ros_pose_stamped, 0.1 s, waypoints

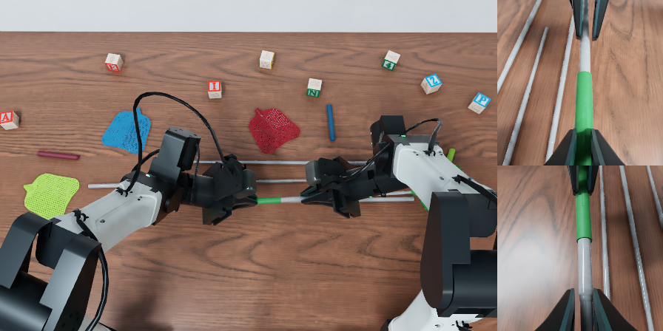R 285 -114 103, -5 82 -57, 100 6 1, 14. L 280 -4 104, 4 -83 -55, -100 -8 6, 12. Camera 3 -16 893, 41 2 -91, 1 -100 -2
right_pose: {position: {x: 0.2855, y: -0.1136, z: 0.1034}, orientation: {x: -0.607, y: -0.645, z: -0.320, w: 0.336}}
right_gripper: {position: 0.0140}
left_pose: {position: {x: 0.2798, y: -0.0038, z: 0.1040}, orientation: {x: 0.656, y: -0.587, z: 0.332, w: 0.339}}
left_gripper: {position: 0.0115}

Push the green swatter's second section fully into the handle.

right_pose: {position: {x: 0.2866, y: -0.1185, z: 0.1121}, orientation: {x: -0.606, y: -0.644, z: -0.320, w: 0.340}}
right_gripper: {position: 0.0282}
left_pose: {position: {x: 0.2808, y: -0.0026, z: 0.1030}, orientation: {x: 0.655, y: -0.585, z: 0.330, w: 0.345}}
left_gripper: {position: 0.0000}
